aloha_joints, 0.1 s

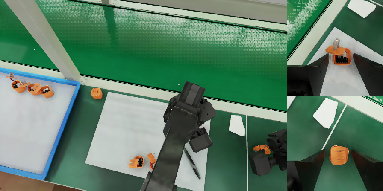R joints 28 74 34 -28 7 19, 240 -208 28, 39 6 -92, 14 -99 0, 57. L joints -34 121 86 -32 19 39, 367 -6 29, 12 -48 -87, -97 -23 -1, 53. Camera 218 196 681, 39 -6 -92, -15 -99 0
[-0.594, 2.112, 1.503, -0.561, 0.336, 0.677, 0.61, 0.484, 1.294, 0.590, -0.491, 0.128, 0.325, 0.67]

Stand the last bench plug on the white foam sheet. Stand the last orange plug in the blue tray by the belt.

[-0.598, 2.133, 1.511, -0.554, 0.338, 0.672, 0.24, 0.487, 1.318, 0.580, -0.463, 0.136, 0.329, 0.27]
